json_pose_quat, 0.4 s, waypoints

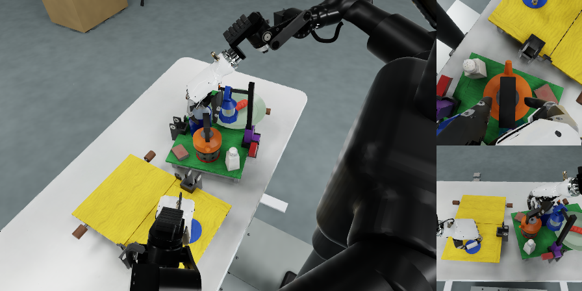R 420 -52 146, -24 35 -91, 81 59 1, 37, tips -17 115 200, -17 168 214, -29 117 165, -49 121 160, -70 124 156. L 330 180 23, -15 -9 -99, 52 -86 0, 43, tips 19 98 206, 21 171 209, 30 114 157, 51 119 153, 72 124 149. Camera 112 398 697, 33 -55 -77, -86 -51 0
{"right": {"position": [0.420, -0.052, 0.146], "rotation": [0.192, -0.440, -0.871, -0.102], "gripper": 0.037, "thumb": [-0.017, 0.115, 0.200], "index": [-0.017, 0.168, 0.214], "middle": [-0.029, 0.117, 0.165], "ring": [-0.049, 0.121, 0.160], "little": [-0.070, 0.124, 0.156]}, "left": {"position": [0.330, 0.180, 0.023], "rotation": [0.022, 0.960, 0.267, -0.082], "gripper": 0.043, "thumb": [0.019, 0.098, 0.206], "index": [0.021, 0.171, 0.209], "middle": [0.030, 0.114, 0.157], "ring": [0.051, 0.119, 0.153], "little": [0.072, 0.124, 0.149]}}

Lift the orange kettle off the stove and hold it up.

{"right": {"position": [0.419, -0.052, 0.140], "rotation": [0.195, -0.440, -0.871, -0.098], "gripper": 0.000, "thumb": [-0.017, 0.122, 0.198], "index": [-0.018, 0.159, 0.214]}, "left": {"position": [0.330, 0.180, 0.024], "rotation": [0.023, 0.960, 0.267, -0.082], "gripper": 0.000}}
